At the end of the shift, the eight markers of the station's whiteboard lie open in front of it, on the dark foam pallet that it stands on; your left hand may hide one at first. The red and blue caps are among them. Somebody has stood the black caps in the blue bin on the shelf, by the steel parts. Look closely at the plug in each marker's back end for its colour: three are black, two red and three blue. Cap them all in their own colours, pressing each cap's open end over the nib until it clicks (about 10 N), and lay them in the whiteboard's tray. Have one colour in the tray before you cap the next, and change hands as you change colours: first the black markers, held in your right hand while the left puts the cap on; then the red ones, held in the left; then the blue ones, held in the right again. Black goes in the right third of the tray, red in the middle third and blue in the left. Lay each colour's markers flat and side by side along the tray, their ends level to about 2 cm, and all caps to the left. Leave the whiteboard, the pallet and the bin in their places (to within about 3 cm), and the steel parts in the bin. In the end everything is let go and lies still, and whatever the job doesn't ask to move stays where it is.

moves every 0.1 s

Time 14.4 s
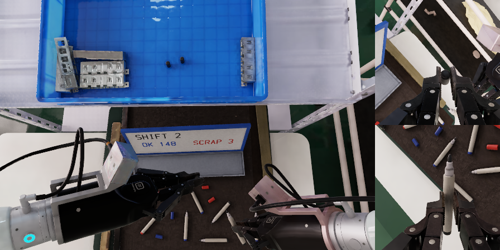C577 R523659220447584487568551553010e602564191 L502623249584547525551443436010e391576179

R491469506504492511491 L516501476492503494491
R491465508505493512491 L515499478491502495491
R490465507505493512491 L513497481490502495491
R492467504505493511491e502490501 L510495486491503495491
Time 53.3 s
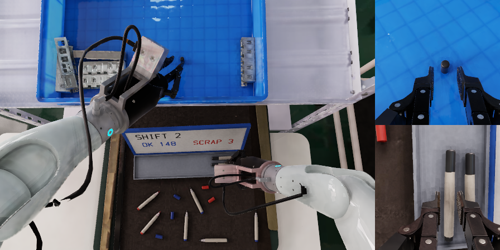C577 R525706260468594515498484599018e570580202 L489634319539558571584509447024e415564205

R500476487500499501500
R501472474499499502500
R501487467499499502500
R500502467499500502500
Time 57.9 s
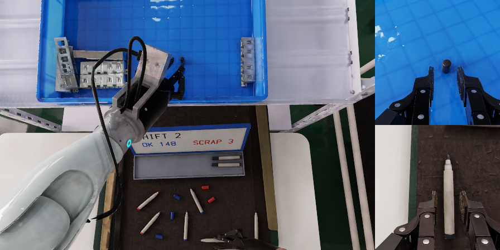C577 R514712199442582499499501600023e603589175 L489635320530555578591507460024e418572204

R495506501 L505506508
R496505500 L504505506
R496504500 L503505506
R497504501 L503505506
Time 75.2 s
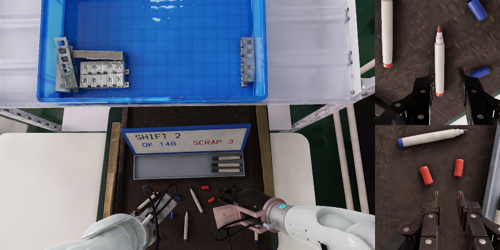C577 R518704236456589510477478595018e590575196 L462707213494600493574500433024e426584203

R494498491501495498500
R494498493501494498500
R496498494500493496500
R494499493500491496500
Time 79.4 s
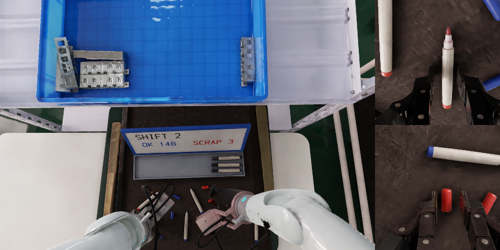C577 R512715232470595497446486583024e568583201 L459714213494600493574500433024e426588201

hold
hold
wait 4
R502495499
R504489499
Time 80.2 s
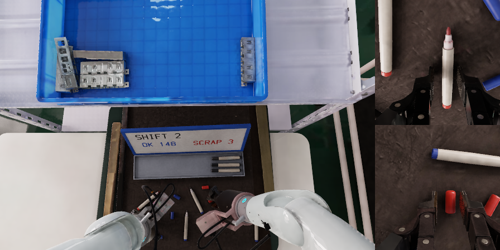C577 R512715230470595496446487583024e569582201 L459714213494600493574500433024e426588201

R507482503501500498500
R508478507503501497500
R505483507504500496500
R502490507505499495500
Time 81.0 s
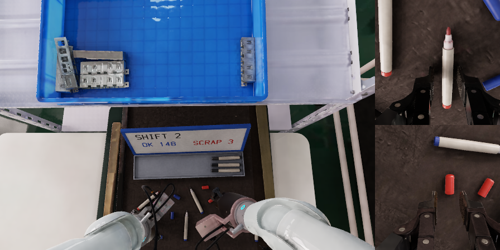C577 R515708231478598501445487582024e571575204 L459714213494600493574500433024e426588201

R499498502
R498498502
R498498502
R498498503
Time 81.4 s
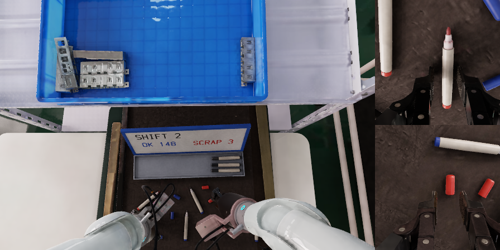C577 R515708231478598501445487582024e571575204 L459714213494600493574500433024e426588201

R499499502
R499499502
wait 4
R500504501
R499508501
R498511498
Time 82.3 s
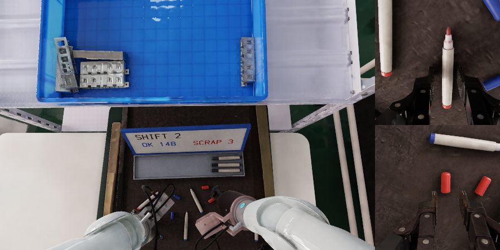C577 R515710233478598502445486582024e570576204 L459714213494600493574500433024e426588201

R497511496
R497510498
R498509498
R498508498e498512495
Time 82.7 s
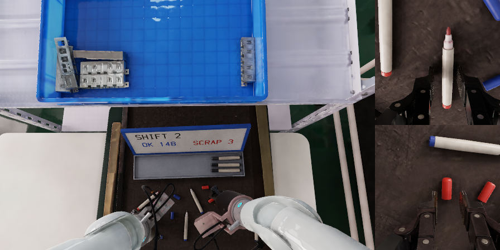C577 R514713233478597502445486582024e568579203 L459714213494600493574500433024e426588201

R498506497e500511495
R499506497
R500507497
R500505497
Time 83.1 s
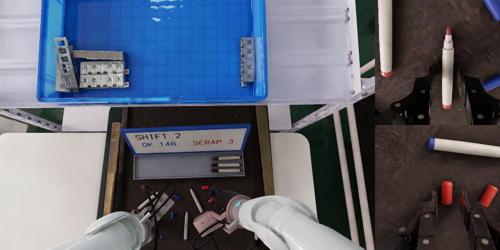C577 R513715232478597502445486583024e568582202 L459714213494600493574500433024e426588201

R500503497
hold
R500501499
R500501498
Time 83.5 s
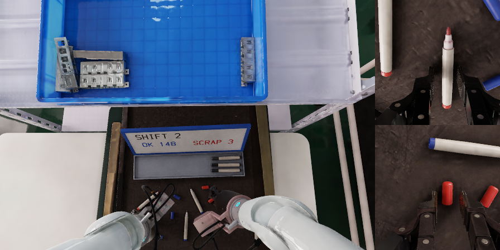C577 R513715233478597502445486582024e568582202 L459714213494600493574500433024e426588201

R500501498
R500501498
hold
hold
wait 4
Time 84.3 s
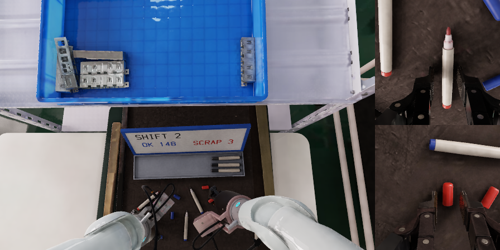C577 R513715232478597502445486583024e568582202 L459714213494600493574500433024e426588201

R500501499500501500476 L501500500500500500476
R500501499500501500476 L501500500500500500476
R500500500500500500485 L500500500500500500486
R500500500500500500491 L500500500500500500492
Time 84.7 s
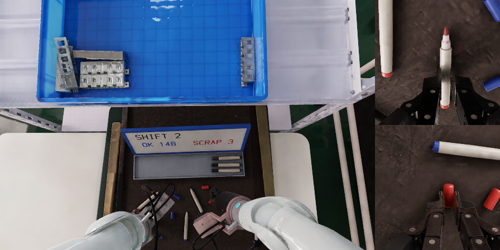C577 R513715231478597501445487583010e568582202 L459714213493600493574500433009e426588201

R499499499500500500491 L500500500500500500492
R499499499500500500491 L500500500500500500492
hold
R501499502
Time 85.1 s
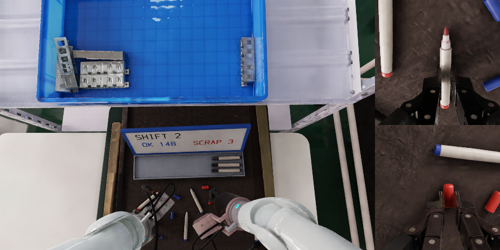C577 R513715231478597501445487583010e568582202 L459714213493600493574500433009e426588201

R501499502
R501492502 L500492500
R501485502 L500484500
R500479504500505503491 L501478503499507497492
R500478503499512505491 L502476507499513494492
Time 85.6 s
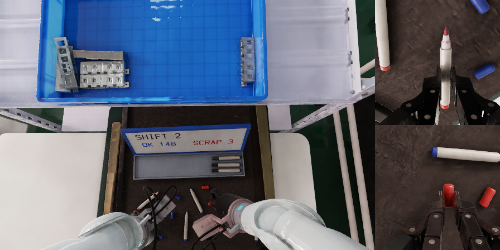C577 R513710230475597501451487586010e572579202 L461709212496600492569497428009e424584201

R499481503498515507491 L502478511501515493492
R496482503498515507491 L503480513501515492492
R495484502497516507491 L506483514502516491492
R493484502497516508491e523502490 L506484517503515492492
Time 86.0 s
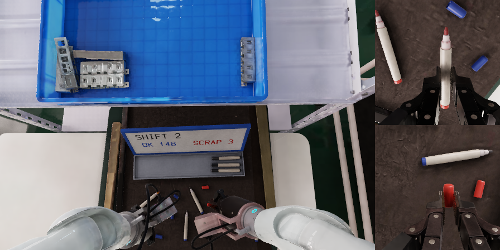C577 R512704230468595503470486594010e580576200 L463702215505600492551491414009e418580201

R493484502497516508491e523504488 L506485515503515492492
R494486499496515508491 L508485516504515492492
R493487499496515508491 L506486517505515492492
R492486500495516508491 L507486516505515492492
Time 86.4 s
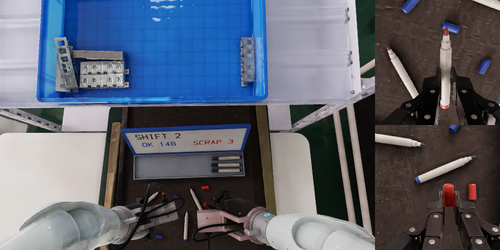C577 R508698230457590507497491599010e589578195 L468696221516599494524491403009e413576200

R492486499494515509491 L507486516505515492492
R492485501494515509491 L507486516505515493492
R493486500493515509491 L506486515506514493492
R492486499493514509491 L507486515506515492492
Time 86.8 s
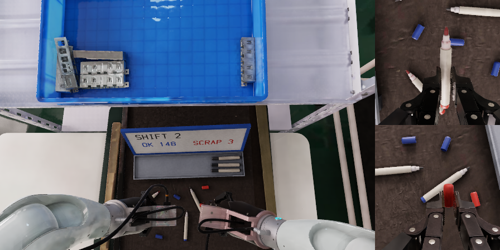C577 R505692229448585509518501598010e595579191 L472691226526596496499496400009e410575198

R493486499492514509491 L506486514506515492492
R492486499492514509491 L506486515507514493492
R492485501492514509491 L506486515507514493492
R493486500492513509491 L507486514507514493492
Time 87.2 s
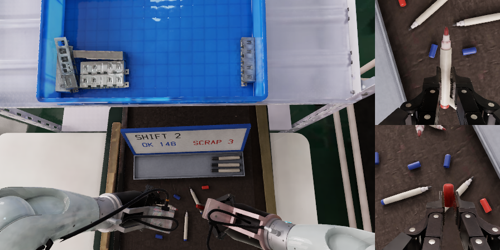C577 R502687228440579510535515592010e600580186 L476686231536593498476507403009e408574197

R493485500491514509491 L506486514508514493492
R493486500491514509491 L506487512508515493492
R492485500491513510491 L506488512508514493492
R493486500490513510491 L506488512508513493492
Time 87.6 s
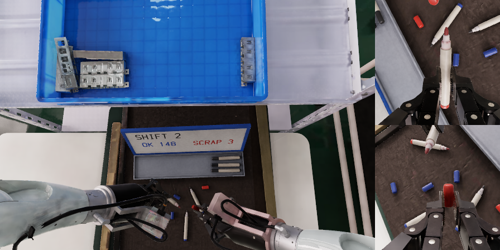C577 R499681228432572513549532581010e603582182 L480680236546589500456523413009e407574196

R494486501490513509491 L506488511508513494492
R494486501490513509491 L506488511509513494492
R493485500490512510491 L508488511509514493492
R493486500490512510491 L508488510509514493492
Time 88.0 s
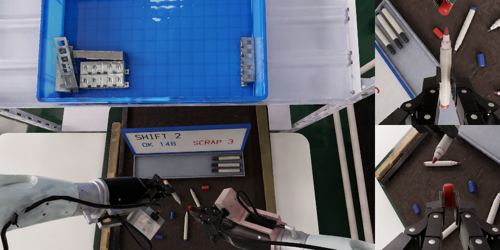C577 R496676227425564516556550566010e606585177 L483675241554584501441539429009e407575195

R494486501489512509491 L508489510510513494492
R493486501489511509491 L510488510510513493492
R493484502489511510491 L509489510510512493492
R494486501488511510491 L509489510511512493492
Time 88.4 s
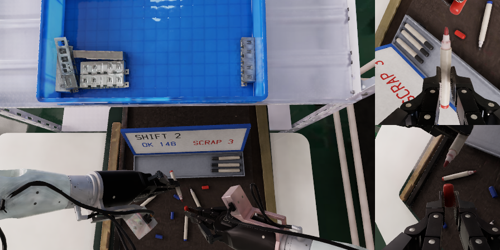C577 R493670227419556519557567548010e607587173 L486670245563578503434555449009e408577196

R495486502488511509491 L510488509511513494492
R495485502488510509491 L509488508511512494492
R496485503488510510491 L510486508512512493492
R498485503488510510491 L509485507512511493492
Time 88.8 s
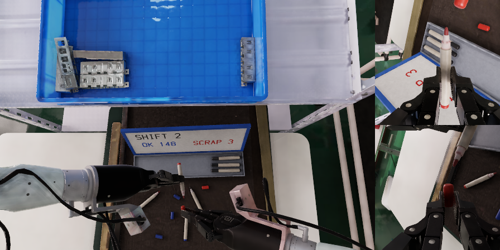C577 R490665228415549521553579530010e608589170 L490665249569572503432567471009e410578197

R499486503487509510491 L506486502512511494492
R500486504487508510491 L505484499513511494492
R500488505487508510491 L501485497513510494492
R499488503487508511491 L498487496513510494492
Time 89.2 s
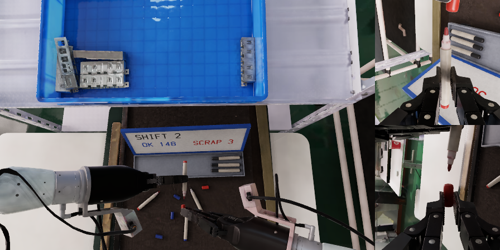C577 R490659229411539524542591506010e608592167 L492658249577563505437577500009e409580195

R499489503492505507491 L497490495508506496492
R499489503496502504491 L498491496503502498492
R499492503 L499493497
R501496503 L499496499
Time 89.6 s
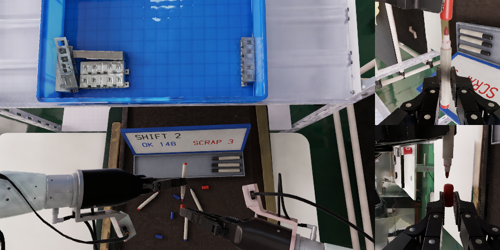C577 R490657229410536524537593499010e607593166 L492655248579561505439579506009e407580194

R501498502
R500498502
R500498503
R500498502
R500498502
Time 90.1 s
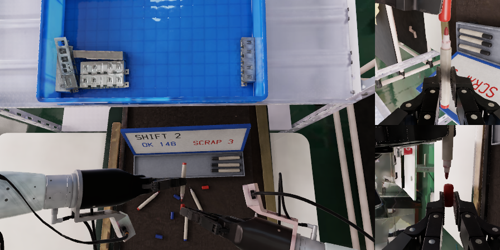C577 R490656230410536524537593499010e607593166 L492655248579561505439579506009e407580193

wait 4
R498500501
R497500501
R497500501
hold
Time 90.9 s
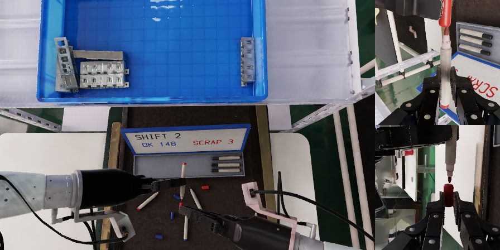C577 R489656231410536525537593499010e607593166 L492655248579561505439579506009e407580193

R499501500
R500502501
hold
hold
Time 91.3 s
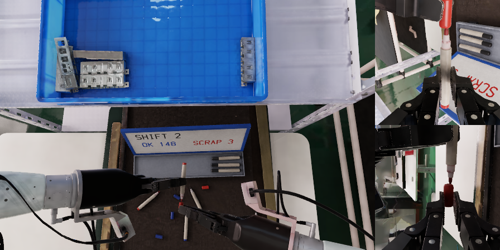C577 R489656231410536525537593499010e607593167 L492655248579561505439579506009e407580193

hold
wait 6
R500500502
R500500503
R500499504
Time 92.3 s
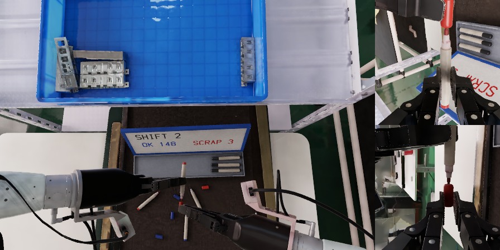C577 R489656231410536524537593500010e606593167 L492655248579561505439579506009e407580193

R500499506
R501499508
R501499510
R502499513 L501500498
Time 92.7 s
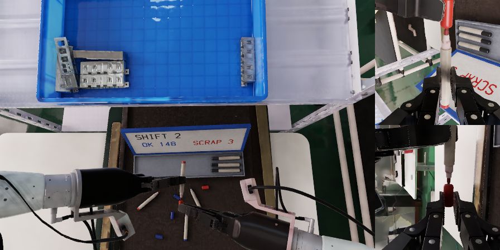C577 R489656232410536523537593500010e605593169 L491655249579561506439579506009e407580193

R502499515 L501500496
R503499516 L502500494
R503499517 L502500489
R504499518 L503501485
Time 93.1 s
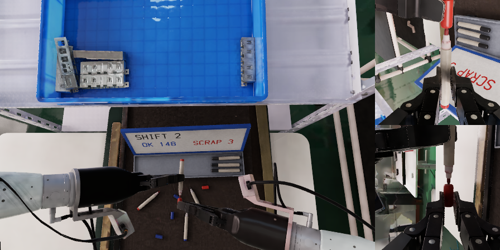C577 R488656233409536521536593500010e603593171 L490655250579561508438578506009e406580192

R505499520501503499491 L504501482
R506499520501503499491 L505501482498503499492e494497496
R506499520501504499491 L506501482498503499492e496496499
R506498521501505499491 L506500483498503499492
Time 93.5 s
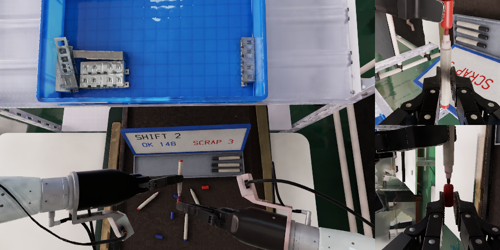C577 R488656233409536520537593499010e603593173 L490655250578561509438578506009e403579191

R507497522502505499491 L506500484498504499492
R508498521502504499491 L507501484497504499492
R508499521502504500491 L507501483497504499492
R507499520502504500491 L507501483497504499492
